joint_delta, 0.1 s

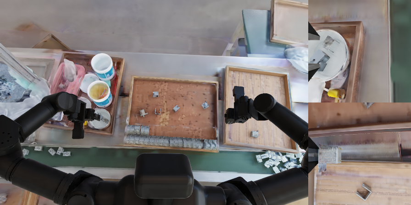R joints 65 -112 -45 -101 -149 48 -48, 372 -355 160, 0 -1 -100, -7 -100 1, 6. L joints 66 108 42 -98 -49 -48 -23, 365 354 119, 10 -20 -98, -1 98 -20, 38. Camera 47 19 1227, 36 2 -93, 5 -100 0

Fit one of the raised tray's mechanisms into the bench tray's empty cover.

R530506509528502460523494 L500500500500500500500501
